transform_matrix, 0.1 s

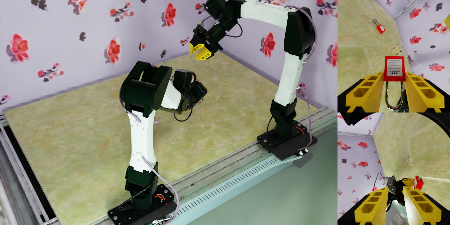R 315 -121 266, 18 73 -66, -20 -63 -75, 30. L 245 -85 143, 45 -80 -39, -31 -55 78, 38. Camera -653 644 900, 67 -45 -59, -56 -83 0
right matrix: 0.964 -0.201 0.177 0.315 -0.265 -0.630 0.730 -0.121 -0.035 -0.750 -0.661 0.266; gripper: 0.030
left matrix: 0.838 -0.306 0.452 0.245 0.232 -0.551 -0.802 -0.085 0.494 0.776 -0.391 0.143; gripper: 0.038

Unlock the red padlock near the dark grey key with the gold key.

right matrix: 0.954 -0.296 0.047 0.316 -0.265 -0.761 0.592 -0.140 -0.140 -0.577 -0.804 0.230
left matrix: 0.715 -0.441 0.543 0.262 0.185 -0.629 -0.755 -0.092 0.674 0.640 -0.368 0.123; gripper: 0.000
